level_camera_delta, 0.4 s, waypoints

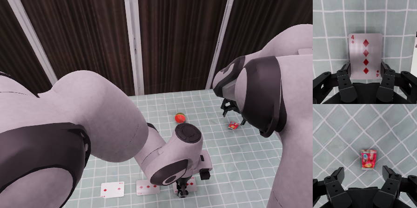R 336 747 567, -4 100 0, 82 3 -56, 70. L 77 783 289, -1 100 -4, 10 -4 -99, 52. Camera 809, -1 75 66, 100 1 0

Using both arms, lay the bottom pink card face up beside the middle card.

R514529500499497497501 L511505510504502499490
